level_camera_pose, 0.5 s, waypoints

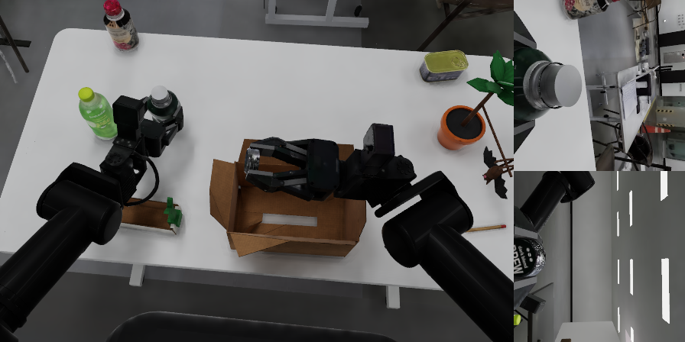R -2 588 264, -98 -17 6, 6 0 100, 37. L -202 800 490, 25 33 91, 96 4 -28, 69. Camera 896, 0 92 39, 100 0 0
R500647316402483506506500600037 L449700373525533591596504472069

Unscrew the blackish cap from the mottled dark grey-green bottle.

R499646316402483506506500600024 L448707373523534591597500475084
